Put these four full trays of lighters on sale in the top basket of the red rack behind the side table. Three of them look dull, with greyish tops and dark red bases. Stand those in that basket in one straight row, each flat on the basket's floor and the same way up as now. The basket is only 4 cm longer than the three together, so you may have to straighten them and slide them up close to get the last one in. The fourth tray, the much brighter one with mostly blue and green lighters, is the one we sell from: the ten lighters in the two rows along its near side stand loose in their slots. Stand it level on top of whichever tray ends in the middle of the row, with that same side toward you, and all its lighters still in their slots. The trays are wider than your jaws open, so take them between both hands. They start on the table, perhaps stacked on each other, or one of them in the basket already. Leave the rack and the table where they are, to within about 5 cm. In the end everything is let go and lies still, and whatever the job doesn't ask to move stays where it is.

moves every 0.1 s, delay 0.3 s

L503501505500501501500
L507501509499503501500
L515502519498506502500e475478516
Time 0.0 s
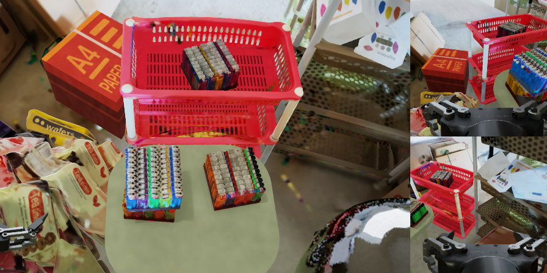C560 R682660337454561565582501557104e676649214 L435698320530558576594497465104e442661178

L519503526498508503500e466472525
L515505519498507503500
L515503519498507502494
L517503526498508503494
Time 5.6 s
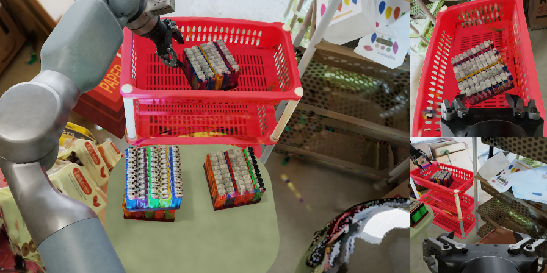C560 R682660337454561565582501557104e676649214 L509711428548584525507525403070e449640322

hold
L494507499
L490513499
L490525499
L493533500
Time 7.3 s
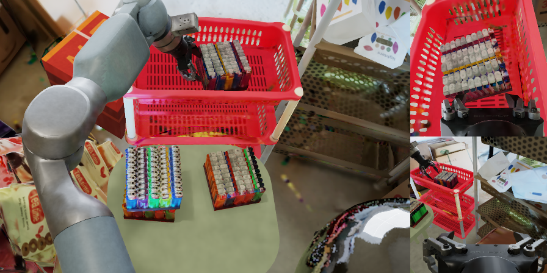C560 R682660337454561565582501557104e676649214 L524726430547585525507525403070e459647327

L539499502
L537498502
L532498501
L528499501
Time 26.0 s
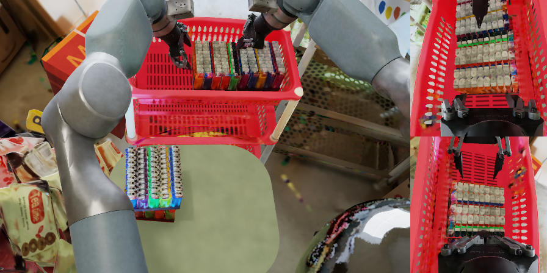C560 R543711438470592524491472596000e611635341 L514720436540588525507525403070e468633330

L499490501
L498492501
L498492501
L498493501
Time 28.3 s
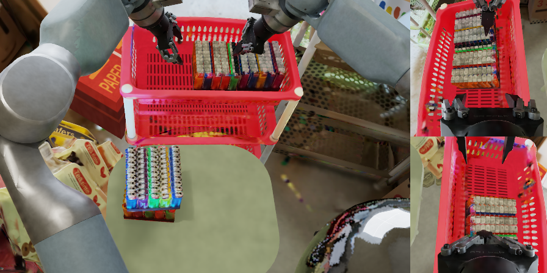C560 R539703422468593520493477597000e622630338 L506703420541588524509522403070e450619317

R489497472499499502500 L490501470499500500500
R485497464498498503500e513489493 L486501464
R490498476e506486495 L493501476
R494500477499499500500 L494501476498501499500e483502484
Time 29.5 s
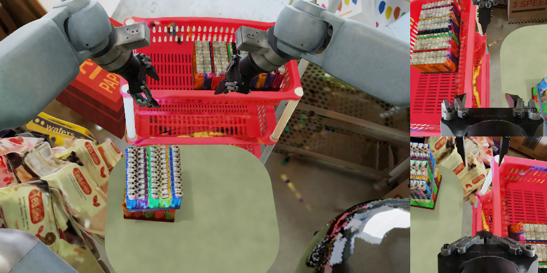C560 R527703390461591511491484598000e633623332 L493703387543589519510516402070e426616292

R490499471498499501500e499479494 L490501469
R490499467499499501500 L486501465498500499500
R493501477 L493501476
R494501477498499501500e498485495 L493500477499500499500
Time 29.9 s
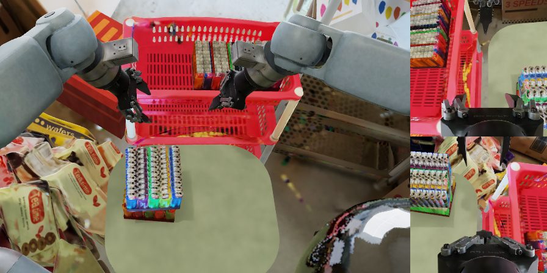C560 R523702379459591509491486599000e634620331 L488703376543589517511514402070e420617283

R491500472e497483495 L490500469498500499500
R489500466499498501500 L487501464
R493501476 L493500477
R493500477498499501500e495485496 L494500477498501500500
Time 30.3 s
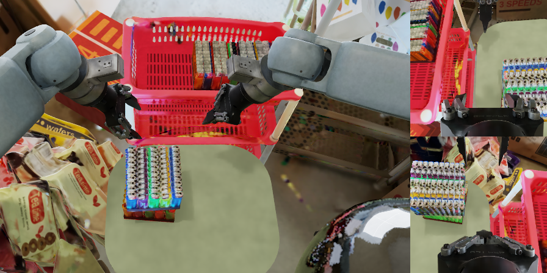C560 R519702369457590507491488599000e634615329 L484703365544588515511512401070e415620273

R491500476e493480495 L492500474
R493501476499499500500 L492501475499500499500e491519475
R494501480 L494500479e493517479
R496500487e493482494 L497499487
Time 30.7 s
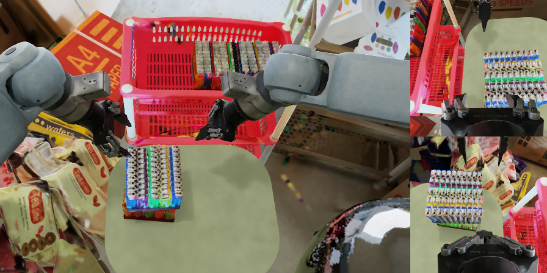C560 R516702358456589504490491599000e634611328 L480703355544589513510510401070e411625263

R496500488499500501500e490477493 L498499489499500499500
R499500492 L497501489
R499501492 L497501490
R498500493e490482494 L498500491
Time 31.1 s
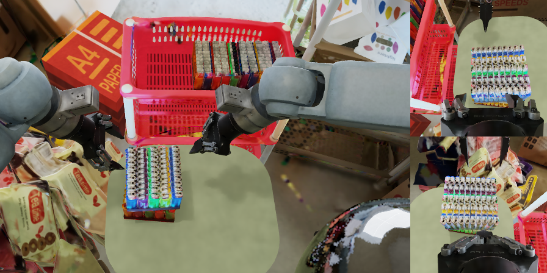C560 R513702351454589502489492599000e631606326 L478703348545588513510509401070e408630256

R498500494499499500500e487476491 L499500493
R500500497 L499501494
R500501498 L499501494
R499500497e489482492 L499501494
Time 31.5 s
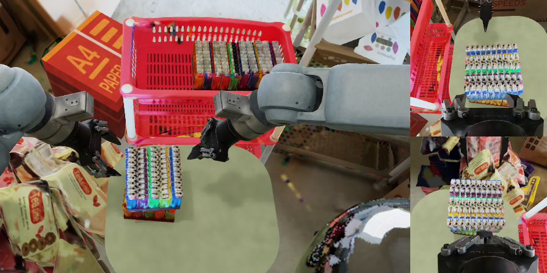C560 R512703348454589501489493599000e629601324 L477703345546588512511508401070e408633252

R499500496e486477489 L499501495
R501500499 L499501496e500498498
L500500497e500496499
Re497494497
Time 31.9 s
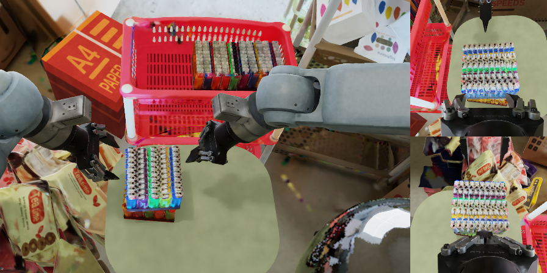C560 R512703346454589500488494599000e625595322 L476703343546588512511508401070e407634250

Re498495497
hold
hold
hold
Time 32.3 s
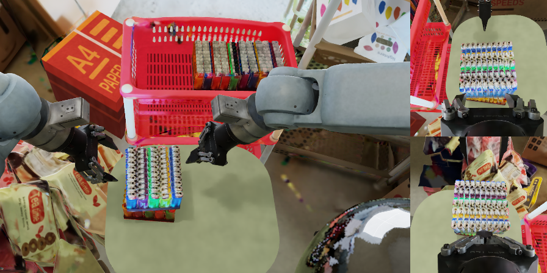C560 R512703346454589501489493599000e623592321 L476703343545588512511508401070e407634250

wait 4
R499506502500500501500 L499506501499499500500
R499512504 L498513503
R501525502 L498526501
R500533501e488510512 L498534499
R498532499e487510512 L501533497
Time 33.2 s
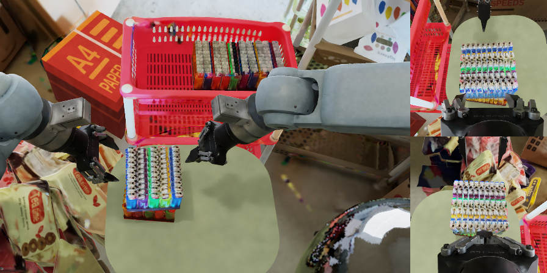C560 R512705347454589501489493599000e622593321 L476705343546588512511508401070e407634250

R497526499 L504527498
R493513499499499500500 L507514499
R491504499 L509505498
R488495500501499502500 L510498499499501499500
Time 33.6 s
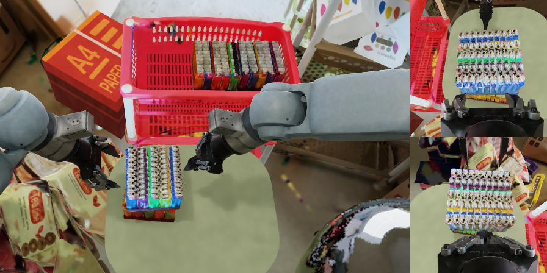C560 R511716347454589501489493599000e618597325 L476717344545588513512508401070e408634252

R487491499501499503500 L510495498
R487489498500499503500 L510493498
R485487497500499504500 L511491498501502498500
R486476497500499504500 L510480498501502497500
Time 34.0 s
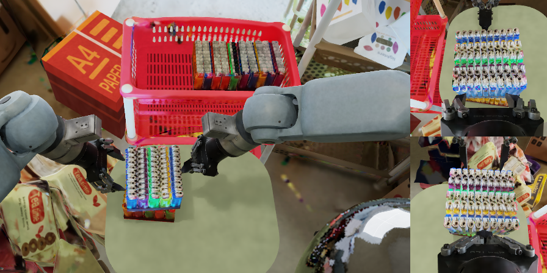C560 R509717347454589501488493599000e616598326 L478718344545589511512507401070e408632254

R486465497500498504500 L509470498501502497500
R486464498501498504500 L509470499
R486470498501499504500 L509475499
R486479497500499504500 L509485498
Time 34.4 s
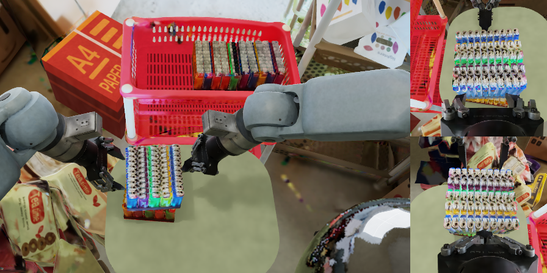C560 R509713347455589500488494599000e617596325 L479713343545589511512506401070e408632254

R486485497500498504500 L509491497
R486488496500498504500 L509494497
R486489497501498504500 L509494497
R486489497501498504500 L509494497
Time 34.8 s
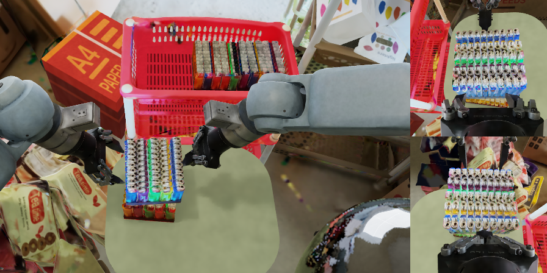C560 R509708347455589500488494599000e618594323 L479709344545589512511507401070e408632253

R486489497501498504500 L509494497
R486489497500498504500 L509494497
R486488497500498504500 L509494497
R489489498500499504500 L512494498
R491489498500499504500 L514494499499501498500
R499489500498499503500 L522494501498502498500
R505490501497498502500 L527494502497502497500
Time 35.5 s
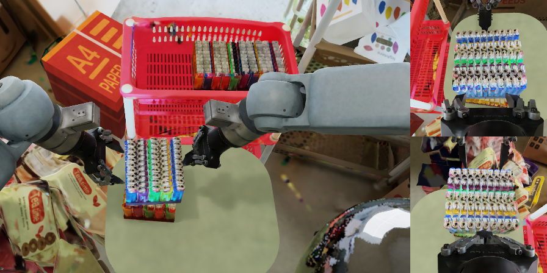C560 R509708347454589500488494599000e619594323 L479708344545589512512507401070e408631254

R511490505497499503500 L534494506497502498500
R516490506497499503500 L539494508496502498500
R520490507498499503500e515494489 L542493509498503499500
R521489507499499503500e515493487 L543494509499503498500
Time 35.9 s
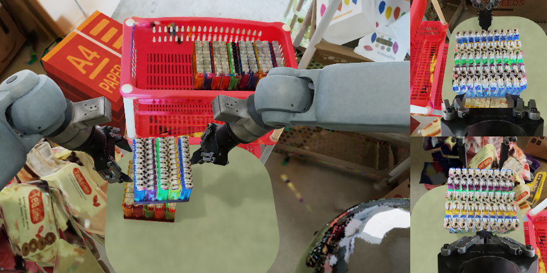C560 R516708349456590497489497599000e623593321 L486709346545589508512503401070e411625261

R516489506 L538494507500503498500
R515493505500499503500 L538496507
R518495506 L541498508e520481530
R522497506500500502500 L545499508500503499500e523480532
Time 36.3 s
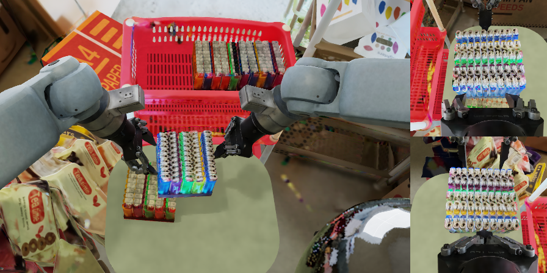C560 R529708353457590495490500599000e630593318 L498708350544590505510501401070e416617274

R508495501 L530497503500503499500
R505501501501499503500 L528504503501502498500
R509509503502498503500 L533511505502502497500
R514516503501499503500 L539516505502503498500e522494529
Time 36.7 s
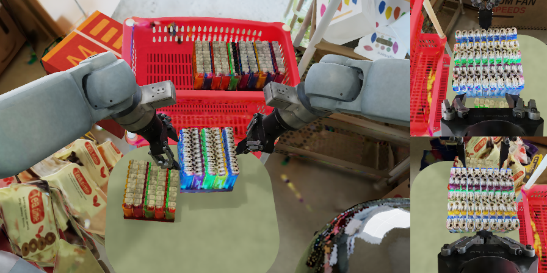C560 R540710356458591496492501600000e636594315 L510710354542590504509501400070e423612285

R504509499501499503500 L529507501501503498500e518490519
R501511498501499503500 L526510501501503498500
R503516501502498504500 L528517504502502497500
R507524500502498504500e514520505 L533524503502502497500
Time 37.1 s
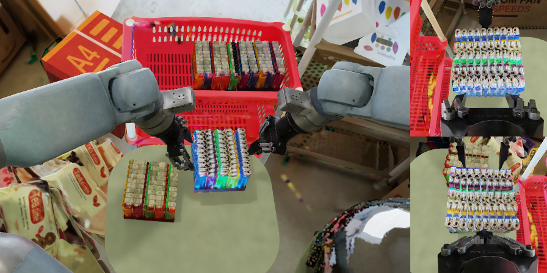C560 R549717359459591499492498600000e640596315 L518717357542591506509503400070e428611294

R500513498501499503500e510515503 L526511501502502497500
R497514498501499503500 L525512501502502497500e513501515
R500519501502498503500 L527518503502502497500e517505520
R499519497500498503500 L526517500501503497500
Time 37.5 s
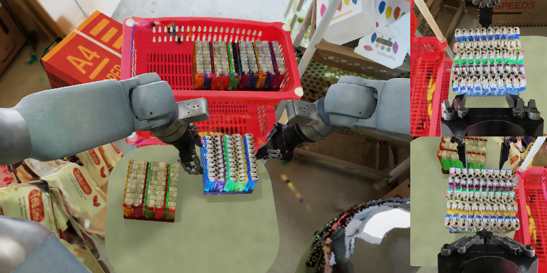C560 R555726361458591501492495600000e644601316 L524727358541591508508505400070e434613301

R494509497500499503500 L522508500501502496500
R492503500501499504500 L520502502501502496500
R491500498500498504500 L517499501501502496500
R491499498500498503500 L515497501501502497500
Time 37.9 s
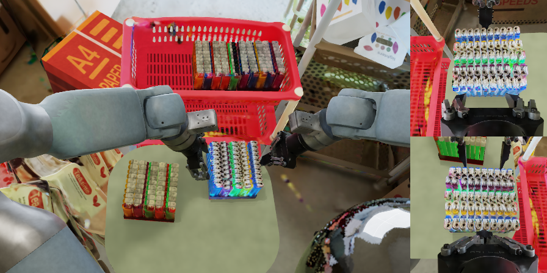C560 R559734362459591503493493599000e645605318 L528735360540591509508507401070e438615307

R491498499 L512496500501501497500e505496503
R491500498500499502500 L510498500501501497500e505496503
R492500498 L507498500
R494499498e503505501 L506497500
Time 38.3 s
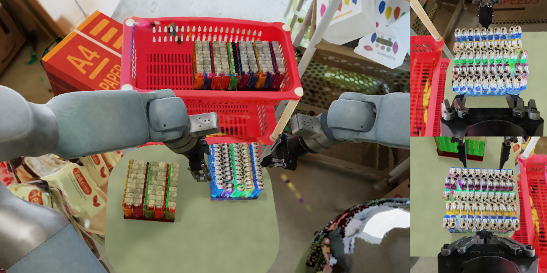C560 R560736362459591503492493599000e646607318 L529738360540591509508507401070e439616308

R498499500500500501500 L502498501500501499500
R501500501 L497499501500500500500
R504497501 L493497501
R507495501 L491495500
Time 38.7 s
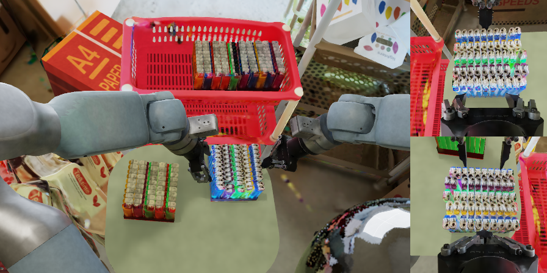C560 R560738362459591503492493599000e646608318 L530738360542590509507507401070e439615308

R508480501 L491480500
R507466501 L493466499
R504466503 L496465502
R503476502e510495487 L498473501
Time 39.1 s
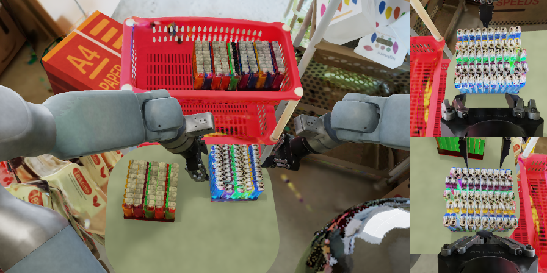C560 R563734362458591502492494599000e648607316 L527735359542591509507506400070e438613306

R502488499e507500494 L499486500e502489494
R499495500 L500494501e503493498
L499500499
hold
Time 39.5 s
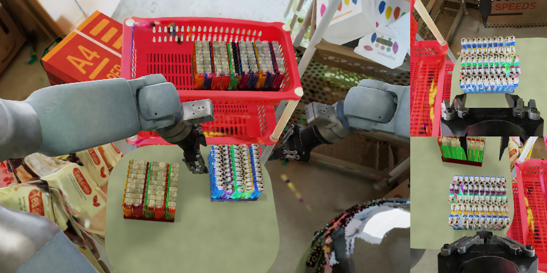C560 R564724362458591503492493599000e651603311 L526724360542590510508507401070e436608301

hold
hold
hold
hold
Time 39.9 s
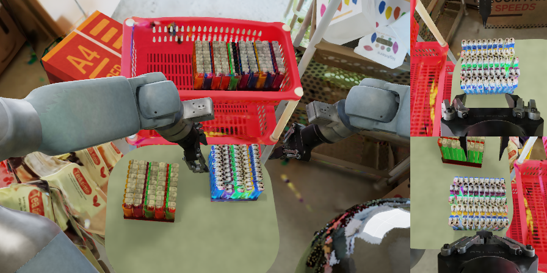C560 R564724362458591503492493599000e651603311 L526724360542590509507507401070e436607300

hold
R494500499500501499500 L493500499
R488500497 L487500497501500501500
R476499491 L476500493502501500500
R469501488499501501500 L470500490503503499500
R471501488 L472501491
R473502488499501500500 L474500490502501500500
R469501488500502501500 L470499490503502499500
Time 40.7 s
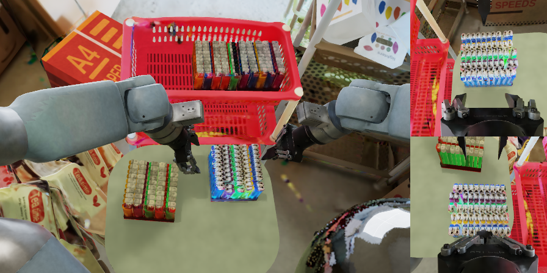C560 R555723360458591504494493600000e648602313 L517724358542590512506510401070e431607295

R464500485e486504513 L467500488503502499500
R476501488 L477500492
R475501489499501501500 L478500492502502499500
R471501490 L471500491503503499500
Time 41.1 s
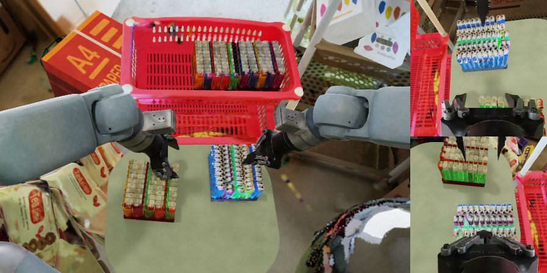C560 R543724356457590505497493600000e642603318 L505724354543589515504514401070e423609284

R464501485500501501500 L465501489502501499500
R476501490e479494508 L478499493e485516474
R476501489499501501500e476492507 L477499494502501499500e485520472
R476501493 L474499493503502499500
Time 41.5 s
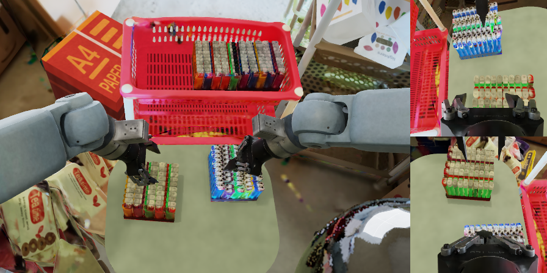C560 R532724352457590506499493600000e636603322 L494724351544588516501518402070e417614272

R474500492501501501500 L474500493503501499500
R479500493 L480499495
R487500494e484494502 L487499497501501499500
R489501495e484493501 L489499498
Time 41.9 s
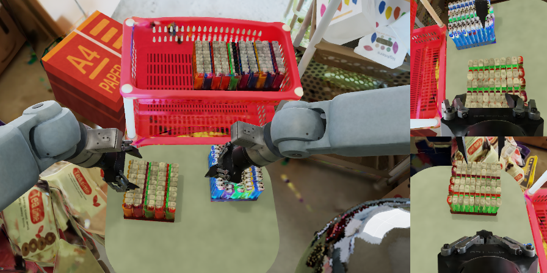C560 R522724348456589507501493600000e627601325 L484724348545587518499521402070e412620262

R491501498 L488500498501501500500
R491500499500501500500 L489500498
R491499500 L491500498
R493500499 L492500498501500500500
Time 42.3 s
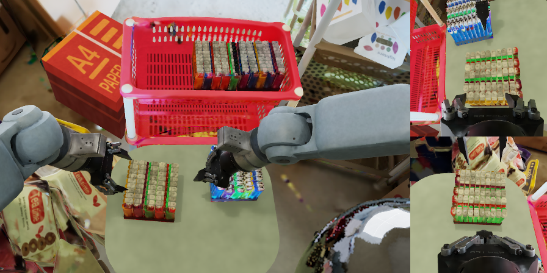C560 R517724345456589506501493600000e622601327 L479724346546587519498522403070e409625255

R494500499 L493500499e497511491
R495500500500501501500 L495500498
R495500500 L495499499
R495501499e494498500 L495500500501501500500
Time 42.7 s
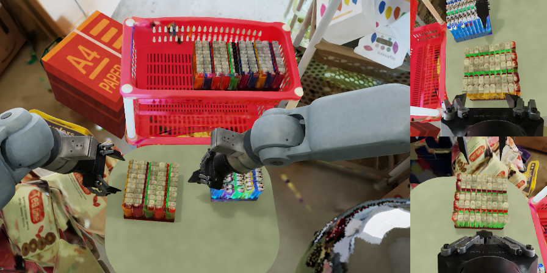C560 R514724344455589506501493600000e619601327 L476724345547586520498523403070e408628252

R495500499e493497500 L495501499
L497501499
R501500503
R501500503
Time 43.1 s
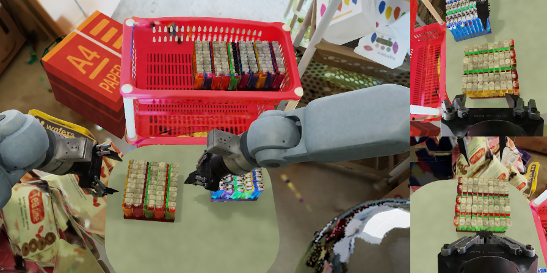C560 R512724343455589506501494600000e618601328 L475724345547586520497524403070e408631250

R501500503
R500500502
hold
hold
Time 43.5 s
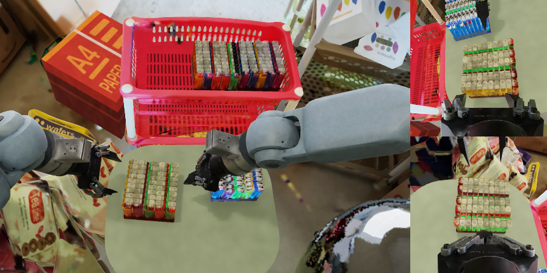C560 R512724343455589507502493600000e617600328 L475724345547586520497524403070e408632249

hold
R500505501 L499506500
R499511501500501500500 L498512501
R500523499 L498524502
R500531498 L499533501
R499530498 L502531497
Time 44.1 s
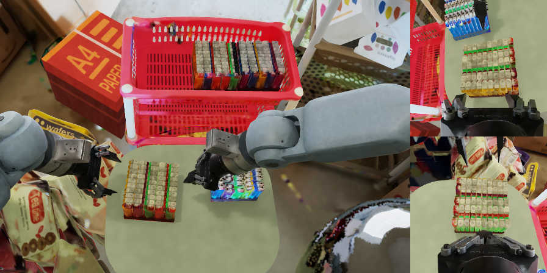C560 R512726344455589508503493600000e616602329 L474726345547586520497524403070e408631251

R496524499e498526512 L504525497
R492511499e501521509 L507513499500501499500
R489502498 L509504499
R486493501500500502500 L511497500500501499500
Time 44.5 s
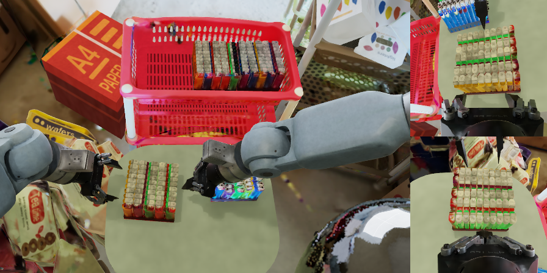C560 R511736344455589508503493600000e614608332 L475737345547586520497524403070e409628256

R486492500500500503500 L513494498500501498500
R486490500501499503500 L512493498e499503497
R485487500501499503500 L513491497500502497500
R486477499501499503500e508498498 L513480497501502497500
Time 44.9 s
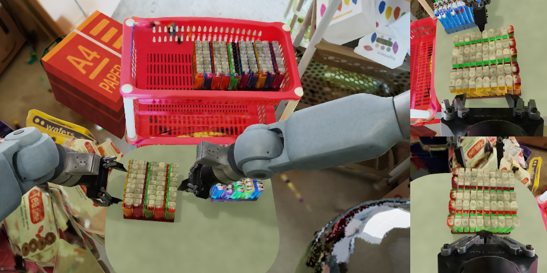C560 R509737344455589507504494600000e613611334 L477738345547586519496524403070e409627258

R486466500501499504500e511491494 L512470498501502497500
R486465500501499505500 L512471499501502497500
R487470500501499504500 L512476498501502497500
R488480499501499503500 L513485496501501497500
